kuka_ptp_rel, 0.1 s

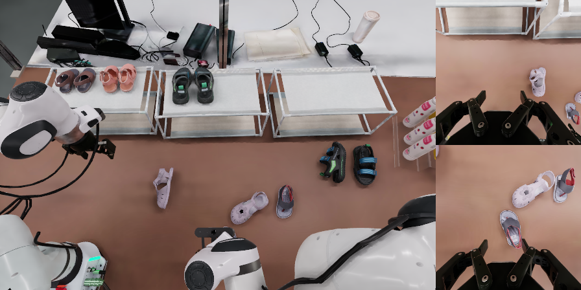R joints 83 18 5 -124 -19 132 100, 50 -2 84, 23 -14 -96, 3 -99 15, 84. L joints -49 -40 32 -155 22 117 -35, 335 438 253, 0 0 -100, 4 -100 0, 83. Camera 6 6 1012, 46 2 -89, 3 -100 0

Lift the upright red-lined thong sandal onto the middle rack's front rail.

R: PTP_REL {A1 0.37, A2 -0.44, A3 -0.30, A4 -0.97, A5 -1.59, A6 1.00, A7 1.49}
R: GRIP(83.9)
L: GRIP(83.9)
